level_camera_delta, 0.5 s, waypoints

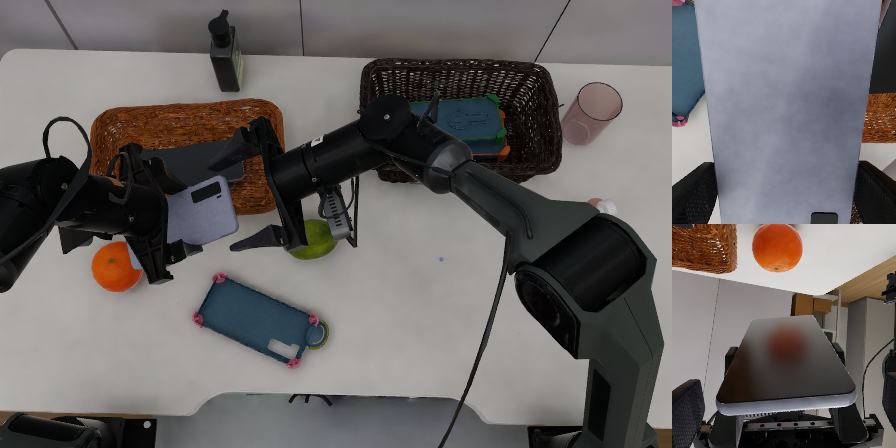R -120 692 282, -86 46 -21, 30 12 -95, 99. L -182 712 270, 37 90 23, -28 -12 95, 75. Camera 907, 1 94 35, 100 -1 0

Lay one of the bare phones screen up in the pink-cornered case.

R494501502500501501459 L499500500500500500459
